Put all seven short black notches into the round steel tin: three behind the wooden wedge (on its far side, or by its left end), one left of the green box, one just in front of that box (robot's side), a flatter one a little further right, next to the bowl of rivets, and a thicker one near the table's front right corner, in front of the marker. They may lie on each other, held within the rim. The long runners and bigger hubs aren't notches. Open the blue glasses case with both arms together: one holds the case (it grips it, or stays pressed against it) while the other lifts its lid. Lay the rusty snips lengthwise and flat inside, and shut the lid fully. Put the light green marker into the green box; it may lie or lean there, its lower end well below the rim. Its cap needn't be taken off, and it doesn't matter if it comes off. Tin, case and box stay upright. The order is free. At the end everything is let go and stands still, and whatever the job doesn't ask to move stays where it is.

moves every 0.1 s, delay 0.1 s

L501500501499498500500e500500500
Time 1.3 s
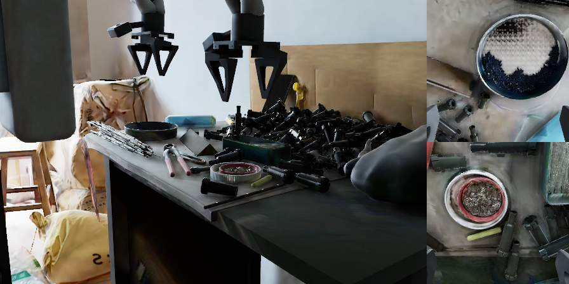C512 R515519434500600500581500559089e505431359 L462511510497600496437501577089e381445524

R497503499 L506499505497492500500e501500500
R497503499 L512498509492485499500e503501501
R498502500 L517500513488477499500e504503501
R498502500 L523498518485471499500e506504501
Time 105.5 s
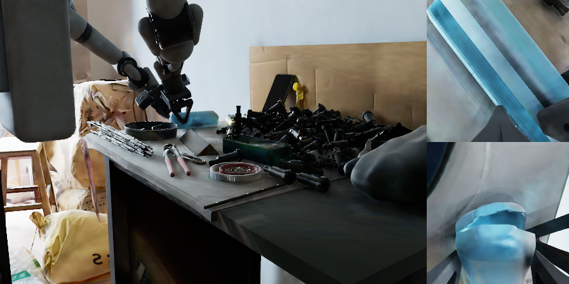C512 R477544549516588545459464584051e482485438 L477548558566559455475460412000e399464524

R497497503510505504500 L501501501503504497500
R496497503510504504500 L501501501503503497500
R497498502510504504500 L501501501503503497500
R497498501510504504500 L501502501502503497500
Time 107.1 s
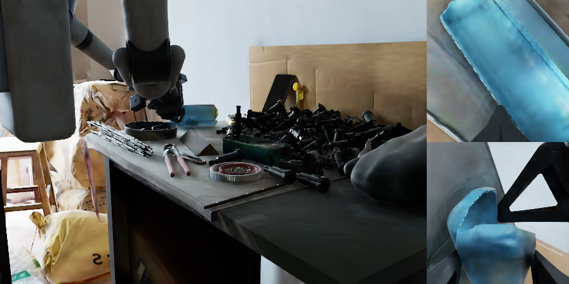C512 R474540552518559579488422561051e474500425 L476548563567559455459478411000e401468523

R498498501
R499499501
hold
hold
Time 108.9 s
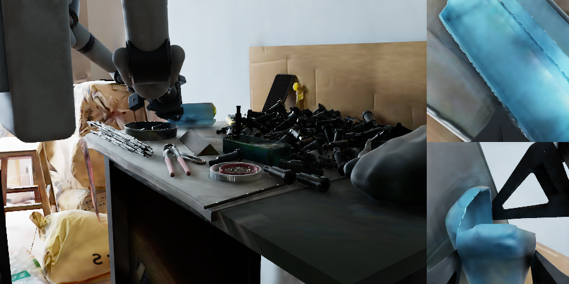C512 R473539552517557580486421559051e474500425 L475549563566558452457477413000e404470522

R504503498499501500514 L493483509
R504502498499501500509 L490482509
R504503498 L488485510502497502500
R504502499499501500513 L489484508502497502500
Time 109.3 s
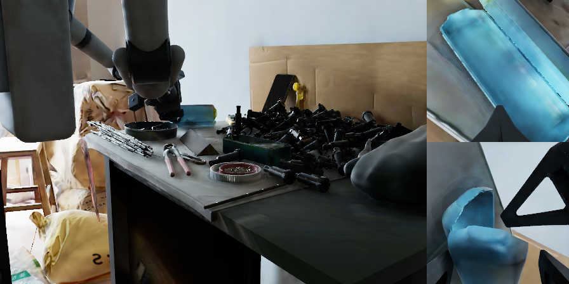C512 R473540552517557580486421559063e474500425 L474544563567556451456477413000e400467523

R503500501500501500513 L490483507502498502500
R502499501500501500507 L490483507502498502500
R502497502 L490483507502497501500
R501498502 L490485507501497501500
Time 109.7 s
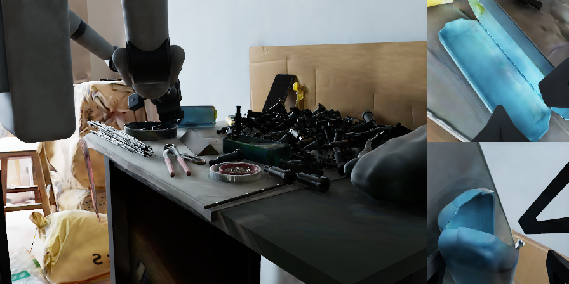C512 R473539552517557580486421559075e474500425 L473539562566557451456477413000e395462524

R501497499 L490486507501498502500
R501496497 L491484506502498502500
R501496495 L492482505502498501500
R500497494 L490483506502497502500
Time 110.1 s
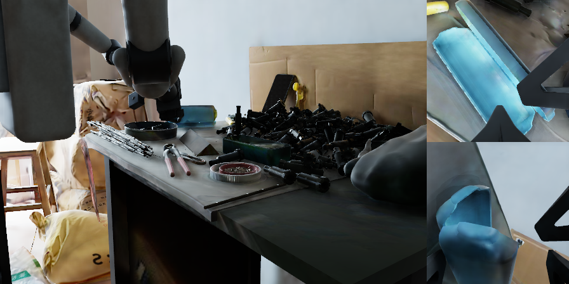C512 R473538552517557580487421559075e474500424 L471534561566556451455477414000e391457525

R500499494 L489485507502497502500
R500497495 L490485506501497501515
R500497495 L491484506501497501515
R500496494 L491484505502497502512
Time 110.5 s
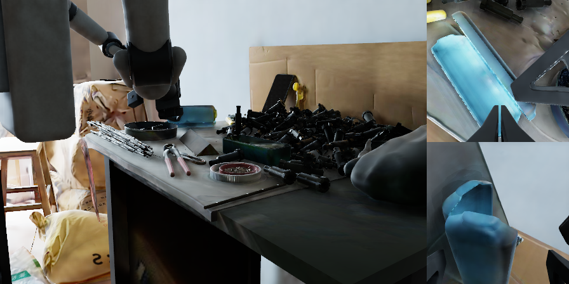C512 R473537550517557580486421559075e475501422 L469528560566556451456477413007e388451525

R500497494 L491484506502497502500
R500497495 L491484506502497501500
R500499497 L492491507501497501500
R500496496 L494496507501498501500
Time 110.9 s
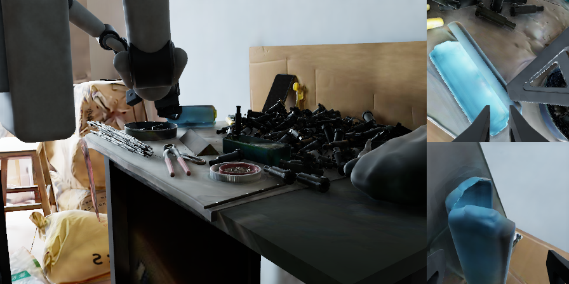C512 R472535548517557580486421559075e476501420 L468523559566557451456477413014e385447524

R500493495 L495498506
R500491496 L496498506
R501493496 L496498506
R500493496 L496498506
